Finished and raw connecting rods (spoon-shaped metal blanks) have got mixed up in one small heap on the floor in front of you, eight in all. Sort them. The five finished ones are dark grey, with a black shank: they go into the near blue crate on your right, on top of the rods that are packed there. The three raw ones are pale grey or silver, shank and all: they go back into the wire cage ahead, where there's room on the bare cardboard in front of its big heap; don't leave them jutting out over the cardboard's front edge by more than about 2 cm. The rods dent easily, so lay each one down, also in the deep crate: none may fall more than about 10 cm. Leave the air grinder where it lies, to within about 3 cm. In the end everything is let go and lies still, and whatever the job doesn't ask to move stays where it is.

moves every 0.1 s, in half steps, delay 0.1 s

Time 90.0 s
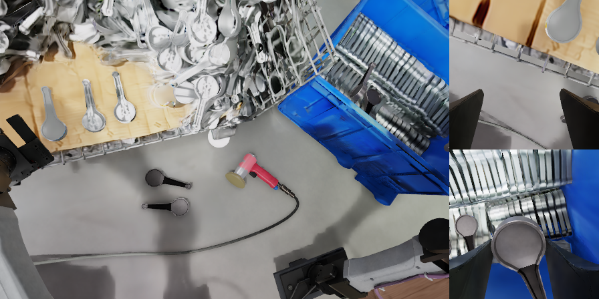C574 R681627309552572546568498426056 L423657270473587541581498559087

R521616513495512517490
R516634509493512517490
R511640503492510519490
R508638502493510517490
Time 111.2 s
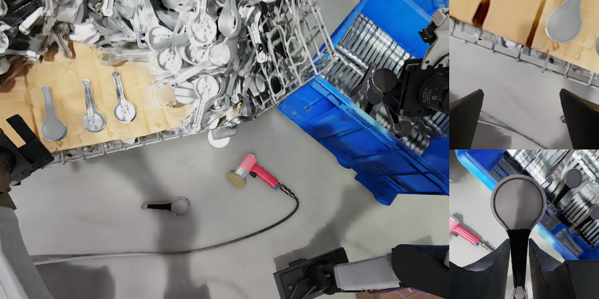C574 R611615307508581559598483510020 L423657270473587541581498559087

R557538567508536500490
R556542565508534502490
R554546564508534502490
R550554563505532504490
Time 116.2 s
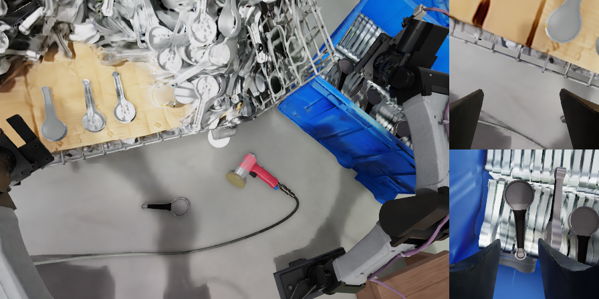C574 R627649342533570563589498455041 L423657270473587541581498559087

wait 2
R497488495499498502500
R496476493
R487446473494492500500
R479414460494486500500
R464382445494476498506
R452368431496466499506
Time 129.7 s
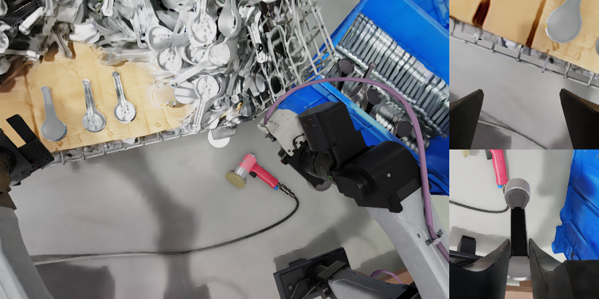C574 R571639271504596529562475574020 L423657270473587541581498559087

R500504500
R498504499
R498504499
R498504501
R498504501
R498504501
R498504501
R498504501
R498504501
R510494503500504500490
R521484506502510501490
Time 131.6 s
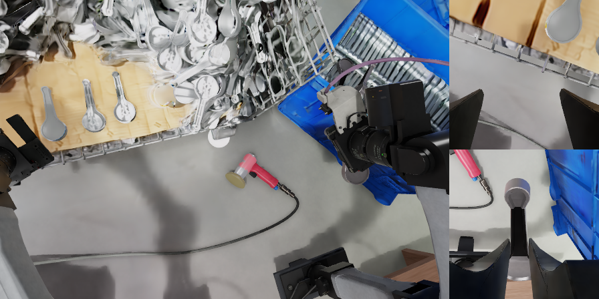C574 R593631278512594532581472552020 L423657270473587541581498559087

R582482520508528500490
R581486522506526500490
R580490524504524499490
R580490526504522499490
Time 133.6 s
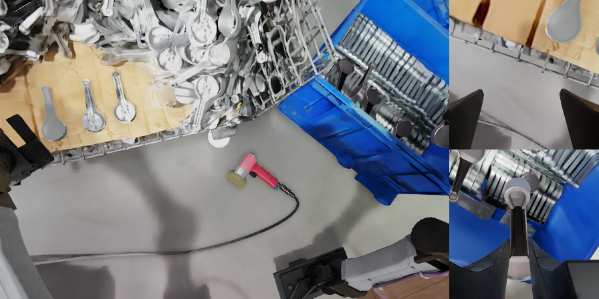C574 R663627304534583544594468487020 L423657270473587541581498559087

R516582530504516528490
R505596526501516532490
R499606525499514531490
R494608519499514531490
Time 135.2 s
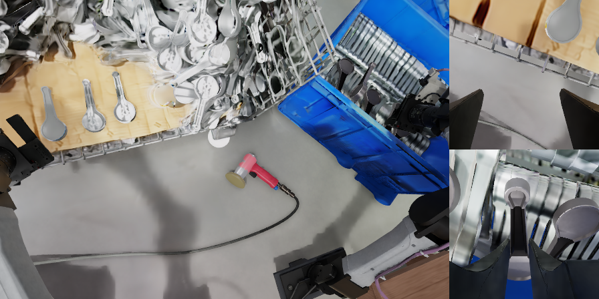C574 R669680314518590539595494469020 L423657270473587541581498559087

R489536495500502508490
R487532494500502508490
R488528492500502508522
R488526492500502508522
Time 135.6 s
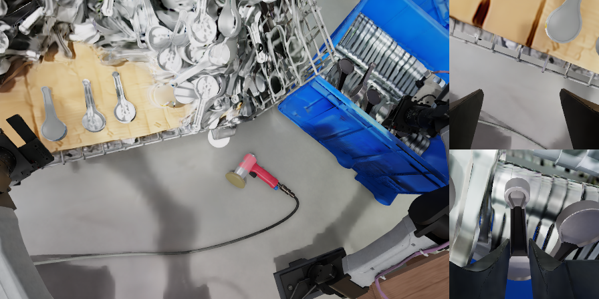C574 R669682314518590539595495468021 L423657270473587541581498559087

R488508492500502508518
R488492492498502508500
R488452492500502506507
R492412498508502502507
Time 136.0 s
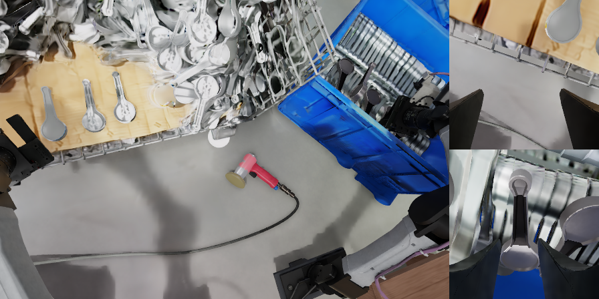C574 R668683312516592536595496468043 L423657270473587541581498559087

R493366502522502496517
R490332497530502490513
R492352500528502492521
R482356484528500492514
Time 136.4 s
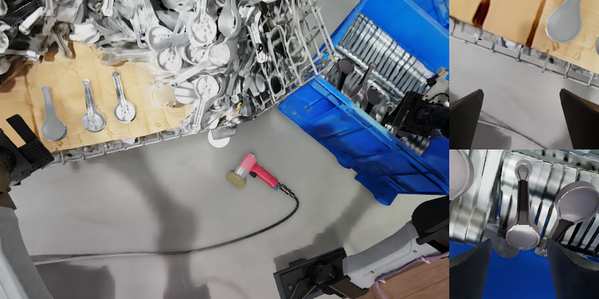C574 R667668311517590541594497467064 L423657270473587541581498559087

R473370471525500495508
R465364458524500497513
R462352453526500495513
R467382463522500496507
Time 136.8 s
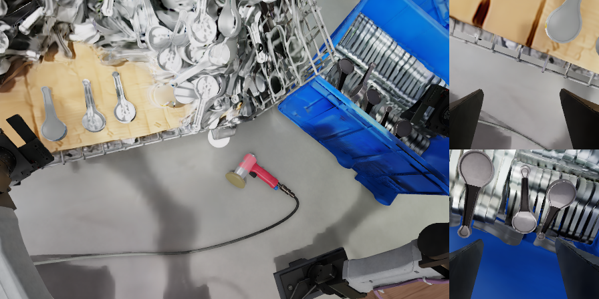C574 R664648307522583551594496467083 L423657270473587541581498559087

R473420471515500498500
R480468482506500502500
R487490488
R488494490
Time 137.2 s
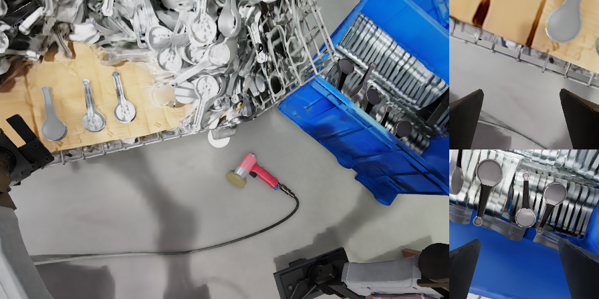C574 R662635304524578558594495467087 L423657270473587541581498559087

R488494490
R488494492
R488494492
R490490493
R493488496
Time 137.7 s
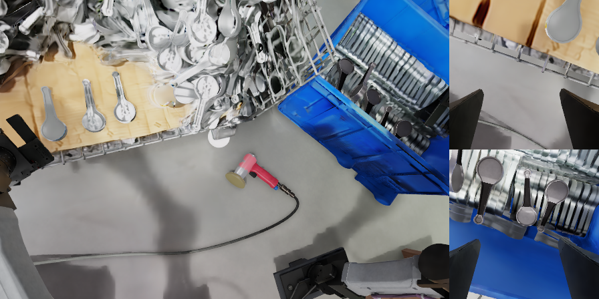C574 R661636304523579557594496467087 L423657270473587541581498559087

R497490497
R498496499
hold
hold
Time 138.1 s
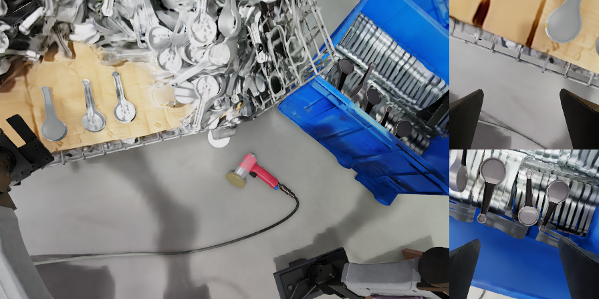C574 R660634303523578559594497467087 L423657270473587541581498559087

hold
hold
hold
hold
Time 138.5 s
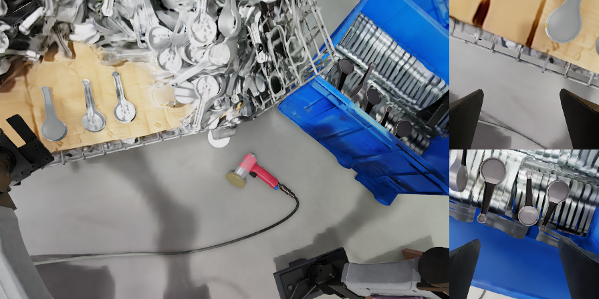C574 R660634303523578558594497467087 L423657270473587541581498559087

hold
hold
hold
hold
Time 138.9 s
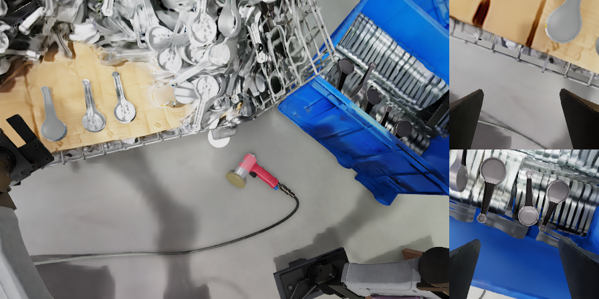C574 R660634303523578558594497467087 L423657270473587541581498559087

hold
hold
hold
hold
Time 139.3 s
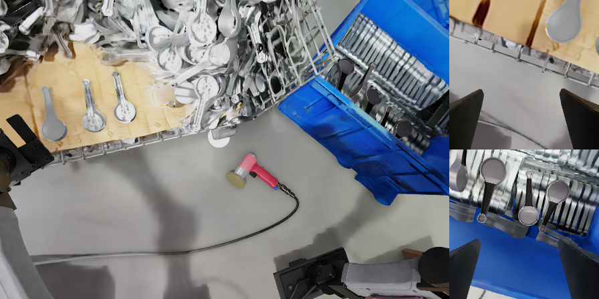C574 R660634303523578558594497467087 L423657270473587541581498559087

done
